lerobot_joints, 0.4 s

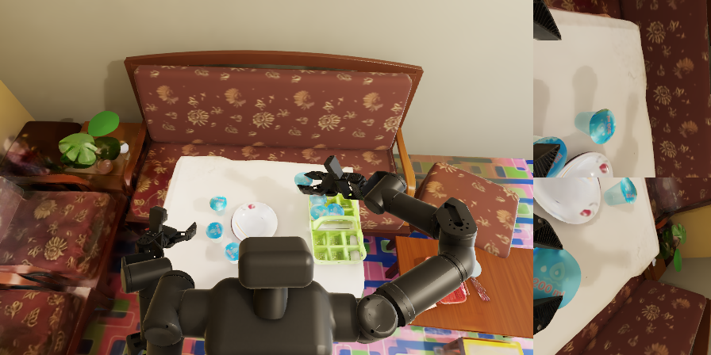R joints 83 -120 -64 -100 -76 8 18, 551 -118 167, 41 71 -57, 87 -49 0, 54. L joints 21 12 28 -153 -6 73 -49, 375 328 150, 78 -23 -58, -26 -96 3, 108. Camera -140 2 1232, 55 2 -84, 4 -100 0
{"right_j1.pos": 83.4, "right_j2.pos": -119.7, "right_j3.pos": -63.7, "right_j4.pos": -100.4, "right_j5.pos": -76.0, "right_j6.pos": 8.0, "right_j7.pos": 17.8, "right_grip.pos": 50, "left_j1.pos": 20.9, "left_j2.pos": 11.9, "left_j3.pos": 27.9, "left_j4.pos": -153.2, "left_j5.pos": -5.6, "left_j6.pos": 73.1, "left_j7.pos": -48.5, "left_grip.pos": 100}

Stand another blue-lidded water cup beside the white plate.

{"right_j1.pos": 85.2, "right_j2.pos": -128.3, "right_j3.pos": -65.3, "right_j4.pos": -100.7, "right_j5.pos": -80.2, "right_j6.pos": 10.0, "right_j7.pos": 8.8, "right_grip.pos": 39, "left_j1.pos": 20.9, "left_j2.pos": 11.9, "left_j3.pos": 27.9, "left_j4.pos": -153.2, "left_j5.pos": -5.6, "left_j6.pos": 73.1, "left_j7.pos": -48.5, "left_grip.pos": 100}
